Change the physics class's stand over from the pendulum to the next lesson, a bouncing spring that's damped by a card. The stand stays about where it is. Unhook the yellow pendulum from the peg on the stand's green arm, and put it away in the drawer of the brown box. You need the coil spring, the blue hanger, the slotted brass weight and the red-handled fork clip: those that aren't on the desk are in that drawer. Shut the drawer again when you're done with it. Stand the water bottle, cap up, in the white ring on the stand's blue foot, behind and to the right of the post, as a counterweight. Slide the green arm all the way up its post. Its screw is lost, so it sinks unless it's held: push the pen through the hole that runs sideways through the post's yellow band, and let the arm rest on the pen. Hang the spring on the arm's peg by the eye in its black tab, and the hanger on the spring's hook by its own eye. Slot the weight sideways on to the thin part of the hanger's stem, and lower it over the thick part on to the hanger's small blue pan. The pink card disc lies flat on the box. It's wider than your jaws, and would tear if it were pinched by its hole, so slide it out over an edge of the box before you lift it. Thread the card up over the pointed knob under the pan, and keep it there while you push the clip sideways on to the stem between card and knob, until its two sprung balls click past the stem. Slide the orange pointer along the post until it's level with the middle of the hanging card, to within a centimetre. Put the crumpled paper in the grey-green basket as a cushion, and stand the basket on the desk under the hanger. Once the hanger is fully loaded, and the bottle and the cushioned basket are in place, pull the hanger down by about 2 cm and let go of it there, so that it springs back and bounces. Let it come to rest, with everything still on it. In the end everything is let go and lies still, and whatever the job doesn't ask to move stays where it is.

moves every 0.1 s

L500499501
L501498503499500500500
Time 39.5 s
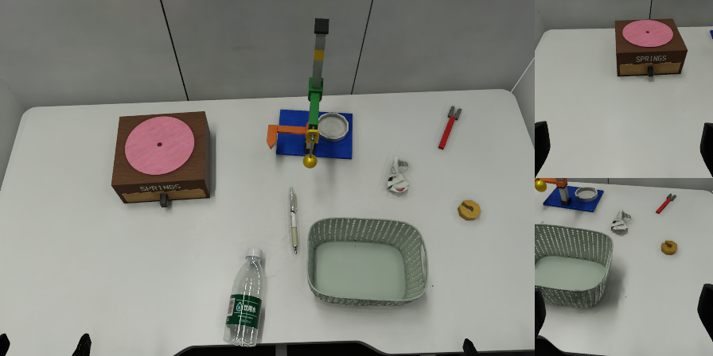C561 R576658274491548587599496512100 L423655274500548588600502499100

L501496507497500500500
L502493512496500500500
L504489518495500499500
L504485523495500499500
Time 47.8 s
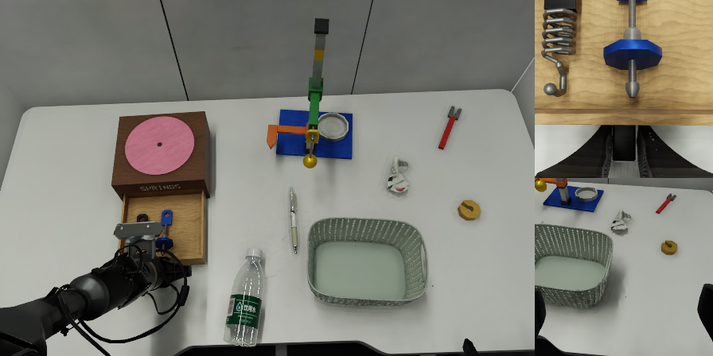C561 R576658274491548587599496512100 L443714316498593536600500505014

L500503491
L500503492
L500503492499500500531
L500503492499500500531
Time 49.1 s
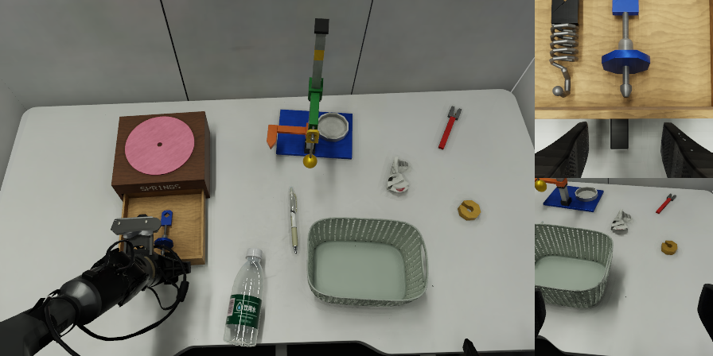C561 R576658274491548587599496512100 L444706317499593536600500504047

L496458529496499501506
L496463533496499500500
L496474525496499500500
L496486516495500500500
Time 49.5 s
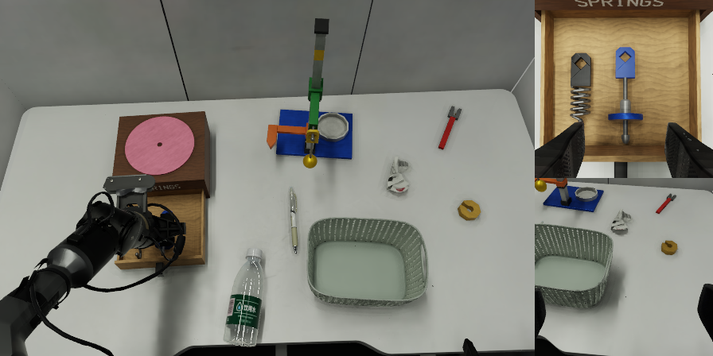C561 R576658274491548587599496512100 L443694329499593535600500504051

L497496505495499500500
L498500499496499500500
L498502496497499501500
L498502496
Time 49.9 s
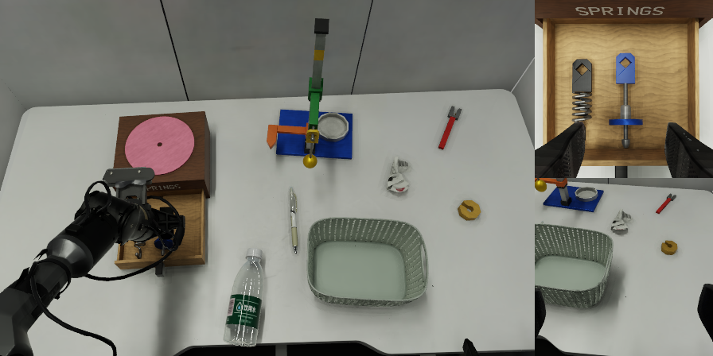C561 R576658274491548587599496512100 L443693330499594534600500504051

L497502497
L497502497
L497502497
L497502497
L498502497
L498502498
hold
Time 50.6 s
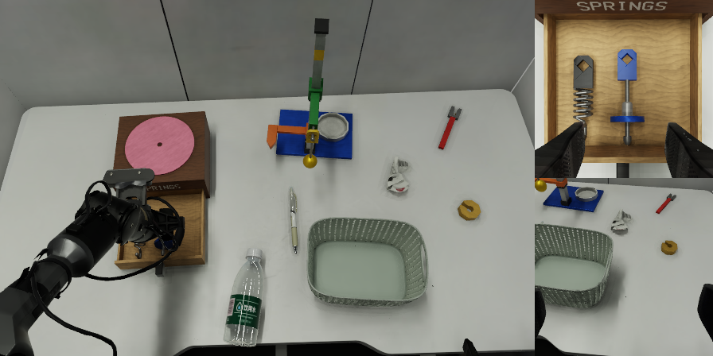C561 R576658274491548587599496512100 L443693329498595532600501504051

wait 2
L510500505502503497500
L521500512506506495500
L532498519510509493500
L541496523513511492500
L538495520512511493500
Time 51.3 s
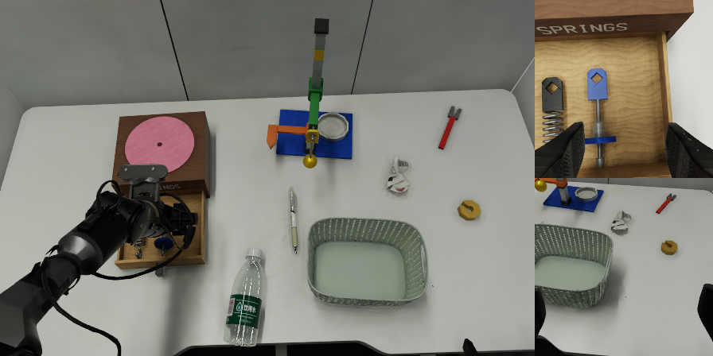C561 R576658274491548587599496512100 L451694334506592540600495496051

L539493520513511493500
L541492520514511492500
L539491519513510493500
L540489518514510492500
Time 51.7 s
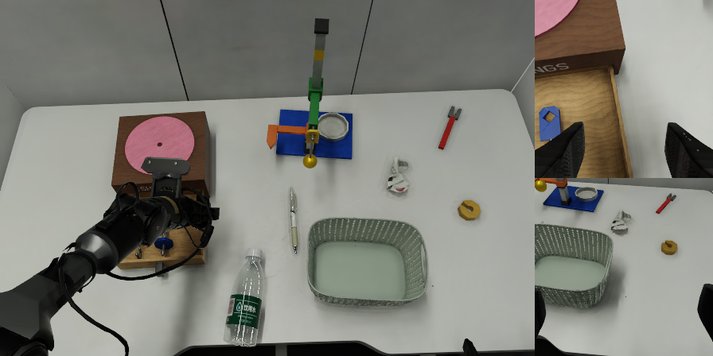C561 R576658274491548587599496512100 L462693340517585549598489484051

L542488518515510492500
L538488516514509492500
L539486516515508493500
L541484516516508493500
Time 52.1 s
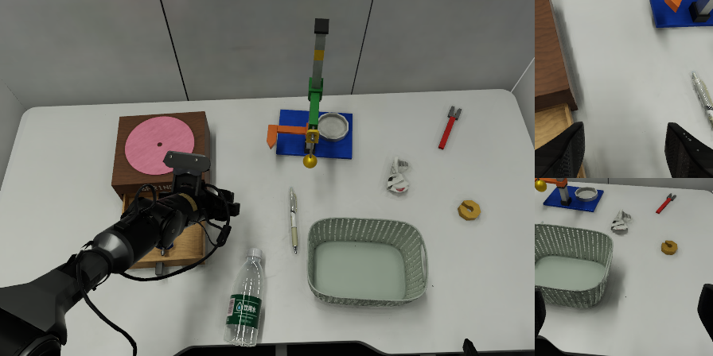C561 R576658274491548587599496512100 L474690345528576558595485473051

L537485513515507493500
L538482512516507493500
L540480512518507493500
L535482510515506494500
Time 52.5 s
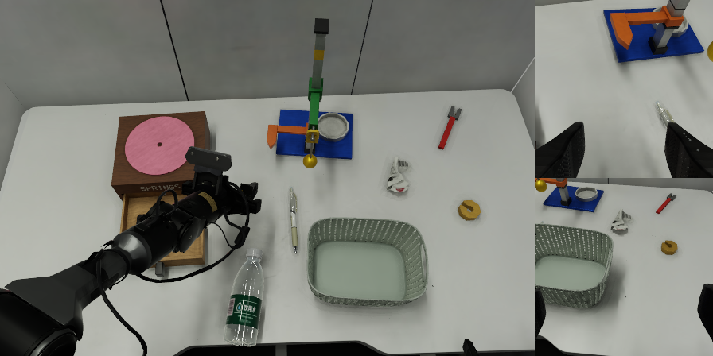C561 R576658274491548587599496512100 L486687349538564566591484463051

L535479510518504495500
L536476510520503494500
L528479508517502495500
L528476506518502495500
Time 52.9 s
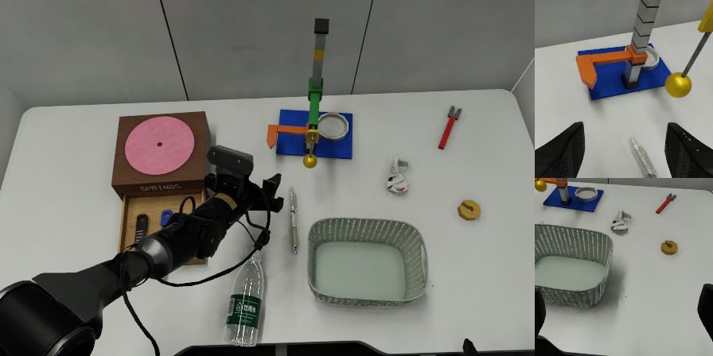C561 R576658274491548587599496512100 L496682352544550574589487456051

L530474505520502494500
L534470504524502494500
L533468502526500494500
L528468500524499495500
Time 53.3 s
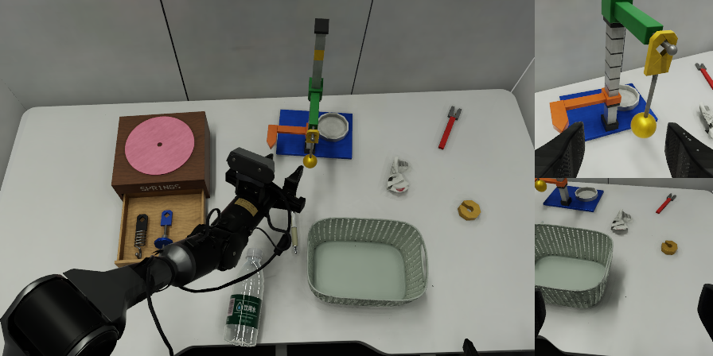C561 R576658274491548587599496512100 L507675353548530582587493452051

L523469498523497495500
L515475497518497496500
L510480497514497497500
L505486498509498498500
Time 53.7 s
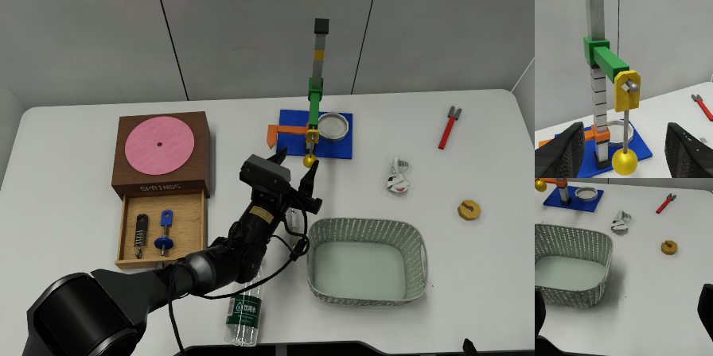C561 R576658274491548587599496512100 L512670353547514587588499453051

L502490499505499499500
L501492499503499499500
L501493499503499499500
L501493499503499499500
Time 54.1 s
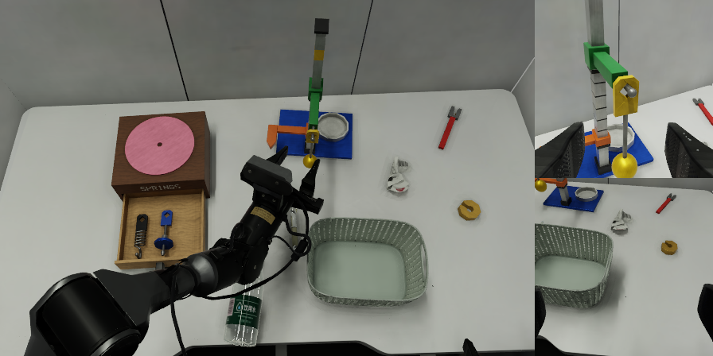C561 R576658274491548587599496512100 L512669353546513588588500453051

L501493499
L501494499
L501494499
L501494499
L501494499
L501494499
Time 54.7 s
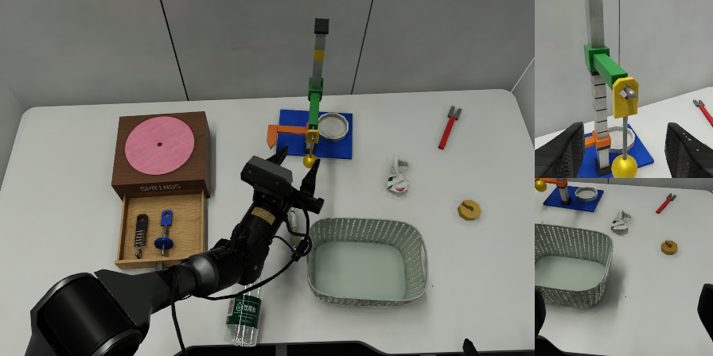C561 R576658274491548587599496512100 L512669353546512588588500453051

L501495499
L500496500
L500498500
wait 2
L505499509
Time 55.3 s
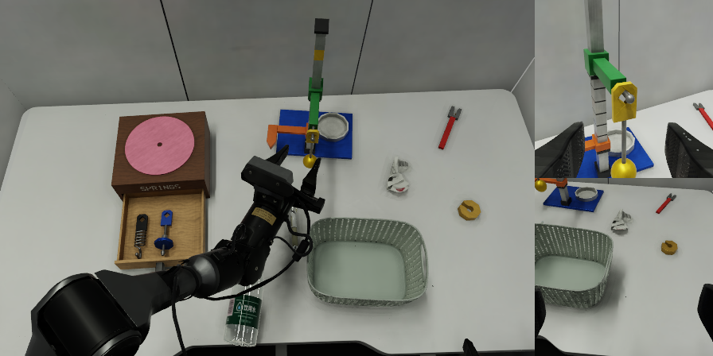C561 R576658274491548587599496512100 L513668353546510588589500454051

L510500517
L511501522
L510505522
L507506518
